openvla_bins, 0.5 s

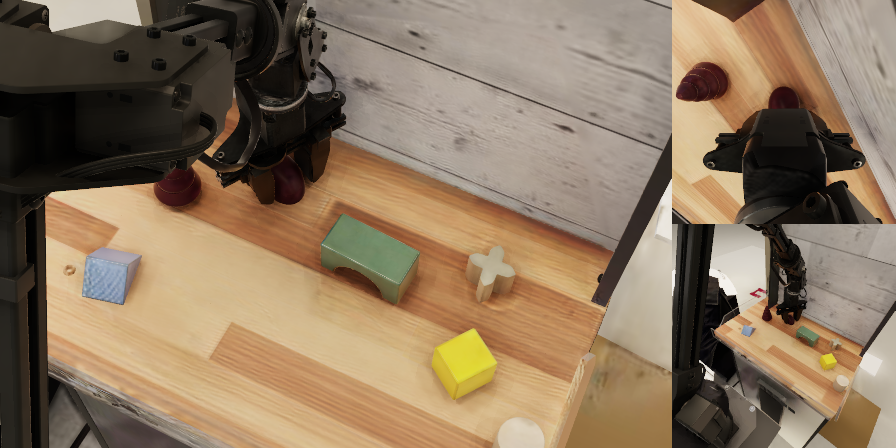R -37 -37 707, 0 52 86, 84 -47 28, 29. Camera 601, 0 -52 -85

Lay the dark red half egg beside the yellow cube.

137 129 95 128 158 180 0
